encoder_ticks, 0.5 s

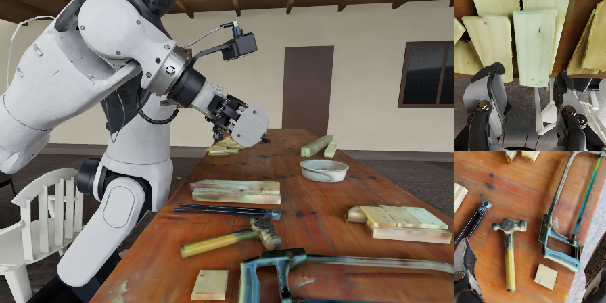R joints -111 -45 147 -121 -9 -27 72, 360 -436 260, 75 33 -57, 40 -92 -1, 120. L joints 150 -32 -145 -102 15 -14 -76, 161 592 71, 0 0 -100, 4 -100 0, 49. Camera 365 -869 318, -10 97 -21, 100 10 0
782,1538,3723,669,1942,1741,2870,120,3757,1689,400,891,2222,1892,1179,49

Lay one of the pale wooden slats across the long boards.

782,1538,3723,669,1942,1741,2870,120,3799,1704,442,894,2231,1905,1257,49
